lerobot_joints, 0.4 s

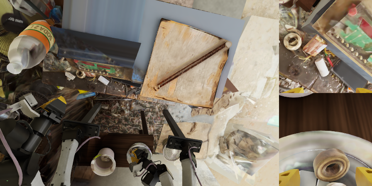R joints 134 109 20 41 35 22, -149 -22 46, 2 79 -62, 99 8 13, 46. L joints 17 57 70 -68 17 -30, 242 334 348, 62 -11 -77, 49 -72 49, 41. Camera 446 83 907, -21 -8 -97, 18 -98 4
{"right_j1.pos": 134.1, "right_j2.pos": 109.2, "right_j3.pos": 19.8, "right_j4.pos": 41.4, "right_j5.pos": 34.6, "right_j6.pos": 21.9, "right_grip.pos": 49, "left_j1.pos": 16.9, "left_j2.pos": 56.9, "left_j3.pos": 70.5, "left_j4.pos": -67.6, "left_j5.pos": 16.8, "left_j6.pos": -30.0, "left_grip.pos": 43}

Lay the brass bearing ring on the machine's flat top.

{"right_j1.pos": 134.0, "right_j2.pos": 109.2, "right_j3.pos": 19.9, "right_j4.pos": 41.4, "right_j5.pos": 34.6, "right_j6.pos": 21.7, "right_grip.pos": 51, "left_j1.pos": 16.6, "left_j2.pos": 56.9, "left_j3.pos": 71.0, "left_j4.pos": -67.8, "left_j5.pos": 15.9, "left_j6.pos": -30.3, "left_grip.pos": 44}
